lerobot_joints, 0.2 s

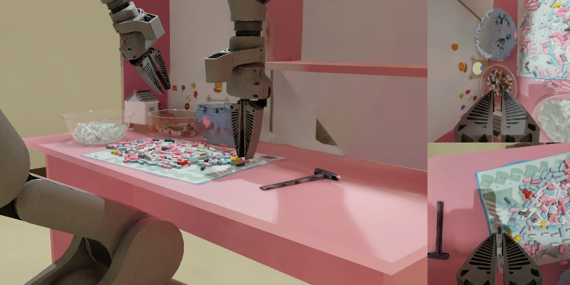R joints 17 -44 -126 -85 -15 43 52, 498 -229 32, -1 0 -100, 10 99 0, 15. L joints -26 50 119 -124 -60 63 -2, 581 169 137, 50 -3 -86, -86 -12 -50, 19. Camera -276 -986 258, 66 73 -19, 74 -67 0
{"right_j1.pos": 17.2, "right_j2.pos": -44.1, "right_j3.pos": -126.4, "right_j4.pos": -84.5, "right_j5.pos": -15.3, "right_j6.pos": 42.6, "right_j7.pos": 52.3, "right_grip.pos": 12, "left_j1.pos": -25.8, "left_j2.pos": 49.5, "left_j3.pos": 119.4, "left_j4.pos": -123.6, "left_j5.pos": -60.1, "left_j6.pos": 62.8, "left_j7.pos": -1.6, "left_grip.pos": 16}

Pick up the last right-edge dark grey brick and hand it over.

{"right_j1.pos": 16.7, "right_j2.pos": -44.1, "right_j3.pos": -126.3, "right_j4.pos": -84.5, "right_j5.pos": -15.7, "right_j6.pos": 42.4, "right_j7.pos": 51.9, "right_grip.pos": 12, "left_j1.pos": -25.8, "left_j2.pos": 49.5, "left_j3.pos": 119.4, "left_j4.pos": -123.6, "left_j5.pos": -60.1, "left_j6.pos": 62.8, "left_j7.pos": -1.6, "left_grip.pos": 16}
